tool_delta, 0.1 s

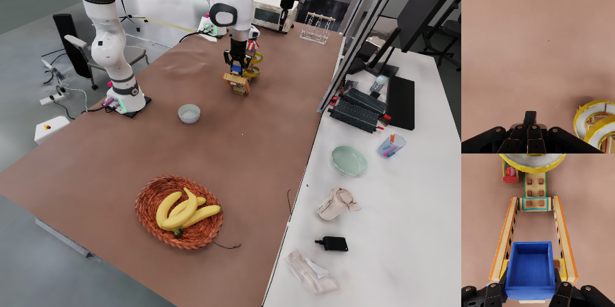R 74 629 996, 3 100 7, 94 0 -33, 53. L 351 570 1389, 0 100 0, -33 0 -94, 0. Camera 851, 5 81 59, 100 -7 0

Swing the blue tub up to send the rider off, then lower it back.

R473499515500502500460 L500500500500500500501
